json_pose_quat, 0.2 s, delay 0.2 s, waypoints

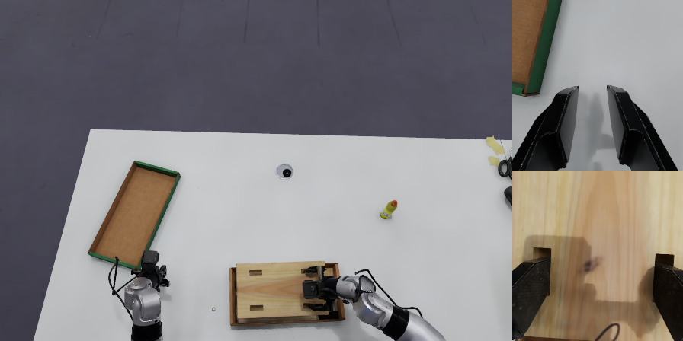R 218 -76 102, 14 55 -82, 98 4 19, 73. L 278 324 68, 54 -3 -84, -5 -100 0, 24. Camera 42 37 1137, 45 2 -89, 1 -100 -2
{"right": {"position": [0.218, -0.076, 0.102], "rotation": [0.139, -0.642, -0.706, -0.264], "gripper": 0.073}, "left": {"position": [0.278, 0.324, 0.068], "rotation": [0.006, 0.959, -0.025, 0.283], "gripper": 0.024}}

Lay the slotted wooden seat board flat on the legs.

{"right": {"position": [0.219, -0.076, 0.096], "rotation": [0.134, -0.647, -0.702, -0.267], "gripper": 0.042}, "left": {"position": [0.278, 0.324, 0.069], "rotation": [0.010, 0.959, -0.025, 0.283]}}
